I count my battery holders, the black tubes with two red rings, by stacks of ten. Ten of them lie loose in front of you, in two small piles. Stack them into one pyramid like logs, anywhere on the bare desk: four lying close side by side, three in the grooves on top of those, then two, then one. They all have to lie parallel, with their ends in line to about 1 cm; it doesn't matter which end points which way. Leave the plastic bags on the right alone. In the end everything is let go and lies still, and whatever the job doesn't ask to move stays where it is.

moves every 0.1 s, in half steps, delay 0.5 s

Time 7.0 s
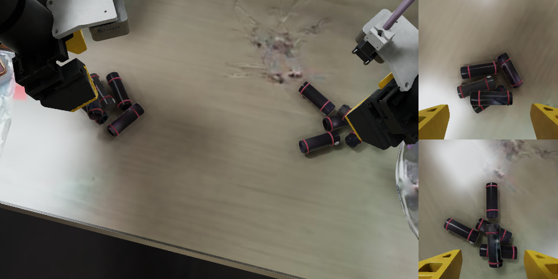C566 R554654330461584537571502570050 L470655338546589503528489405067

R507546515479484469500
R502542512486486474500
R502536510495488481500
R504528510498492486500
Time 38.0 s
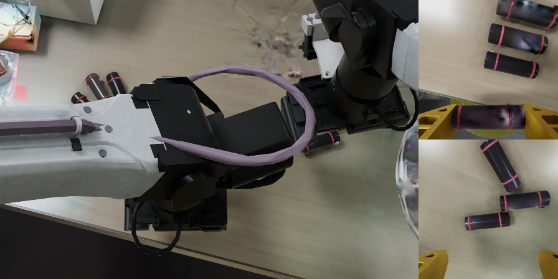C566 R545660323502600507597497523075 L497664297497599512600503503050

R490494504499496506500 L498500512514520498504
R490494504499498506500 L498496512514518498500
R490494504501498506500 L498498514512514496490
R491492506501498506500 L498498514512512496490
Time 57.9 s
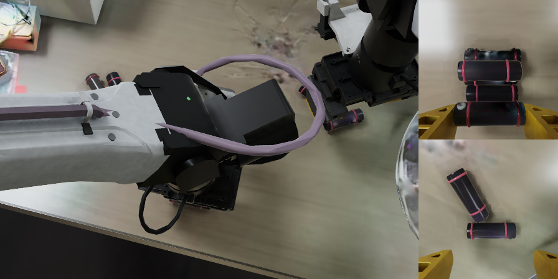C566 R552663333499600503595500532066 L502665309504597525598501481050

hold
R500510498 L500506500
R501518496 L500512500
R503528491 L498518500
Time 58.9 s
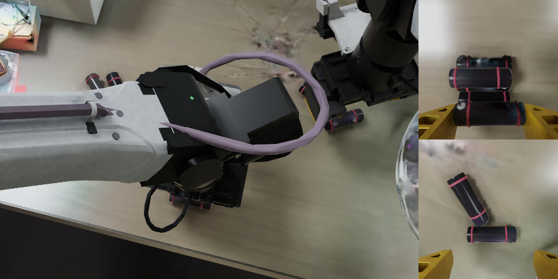C566 R552664333499600505595500532066 L504666310506596526598499481050

R502528488 L484516499
R502530489 L484514499497500505490
R503532491 L482516499497500507490
R503532491 L482516501497500507490
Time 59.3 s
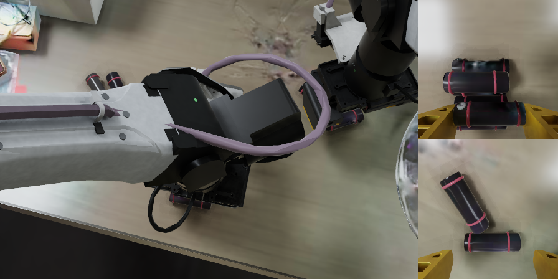C566 R552668333499600504595500532066 L505667310506596526598499481050

R504526487 L482514501497500507490
R504520487 L484512501
R502516489 L486510498
R502516489 L486510498
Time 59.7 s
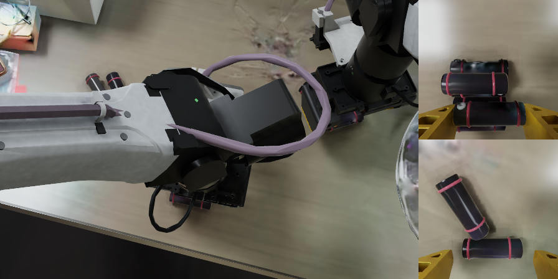C566 R552670333499600504595500532066 L505667310507596526598498481050

R502514489 L487510496
R502514489 L489508496
R503512491 L493506497
R501508494 L496502499
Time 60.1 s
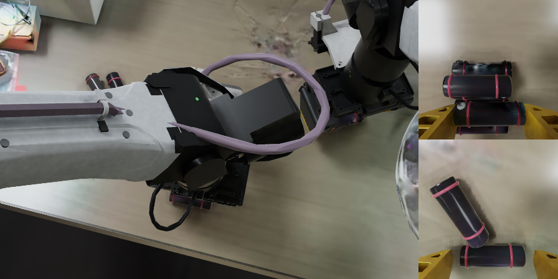C566 R552671333499600504595500532066 L505668311506596526598499481050

R502504498
hold
hold
hold
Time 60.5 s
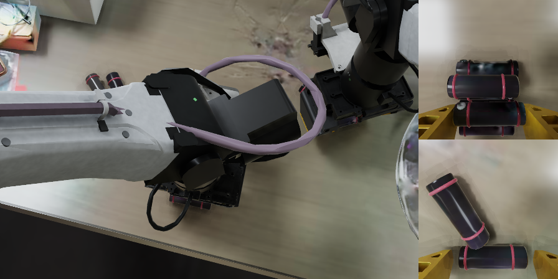C566 R552673333499600503595500532066 L504669311504597525598500481050

R500500500500500500477 L500500498500500500535
R500500500500500500477 L500500498500500500535
R500500500500500500489 L500500500500500500520
R500500500500500500493
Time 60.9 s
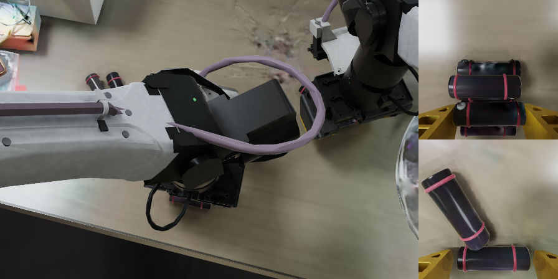C566 R552673332499600503595500532066 L503669311504597525598501481050

R500500500500500500493
R500500500500500500493
R499494504 L504494501
R499490508 L507488505
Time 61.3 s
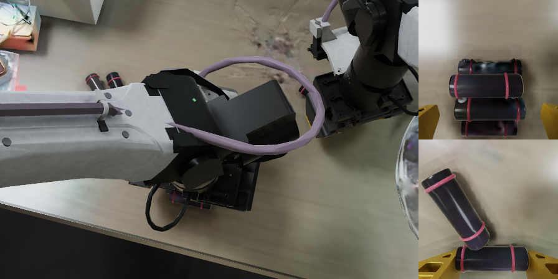C566 R552673332499600503595500532050 L503669310504597525598501481084

R499476508 L511474504498506498500
R498460512 L517460507495514497500
R499438508 L519436507491528495500
R499420506 L517420503487540494500
R483426497511506502490 L507430517487544492500
R463430496517514503490 L502442534486544488500
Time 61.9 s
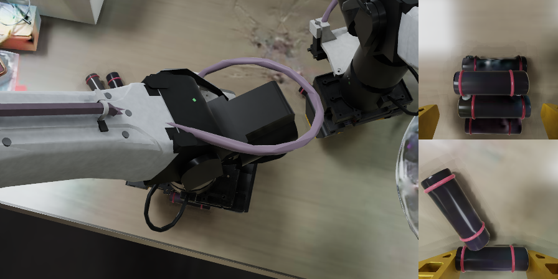C566 R552673332499600502595500533050 L501669310501597524598504480084

R445434485519518503490 L489454553488542488490
R432444467517520503490 L478460562490542489490
R442456469514520502490 L485464553494538489495
R442460469512522502490 L483468556494536491500
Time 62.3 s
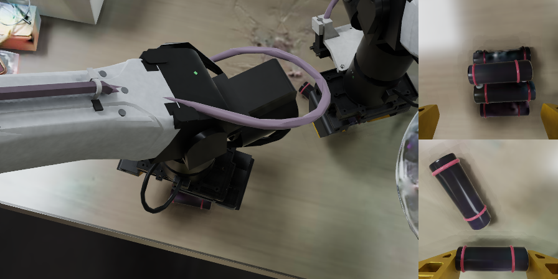C566 R552670330500600498595500532050 L499664310498599517595507469084

R438460468514524502490 L480472560495536493500
R434460467514524502490 L477476567495534493500
R431458465516524501490 L474484565493536497500
R433460465516524501490 L477486559493536497500
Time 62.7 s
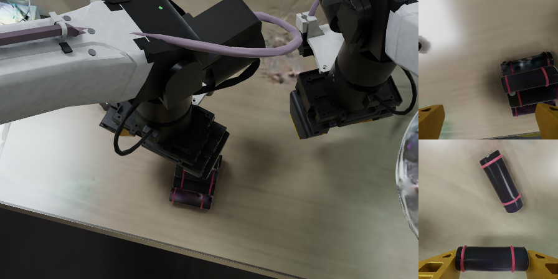C566 R544664326499600502596500528050 L493661319499600509589505454075

R433460463516526501490 L480486560493536497500
R456462477514522502490 L493484544497528494500
R456464479514522502490 L498486539499526494500
R449464476516522501490 L498486535497528496500
